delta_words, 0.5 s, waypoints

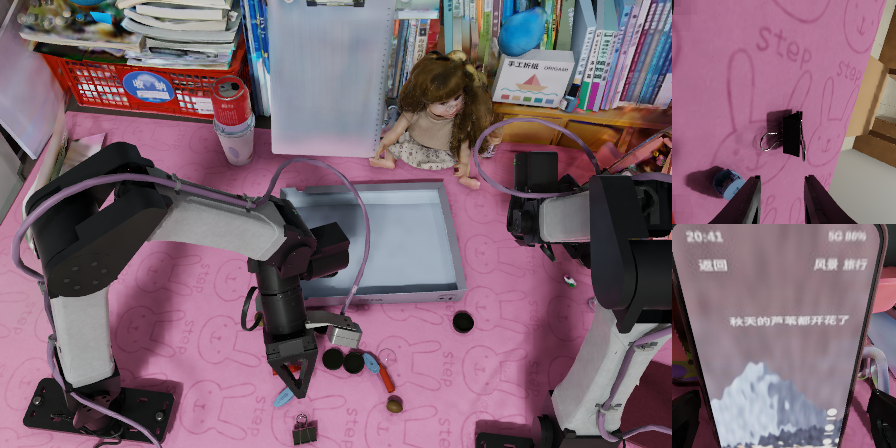R 429 750 543, 84 43 32, 36 0 -93, 88. L -52 781 285, 16 73 -67, 15 -69 -71, 22. Camera 834, 0 81 58, 100 0 0

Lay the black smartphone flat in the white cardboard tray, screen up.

R right 7 down 4 away 4 ccw 1 open 1 L left 2 up 4 near 5 tipnear 1 tipleft 1 close 1
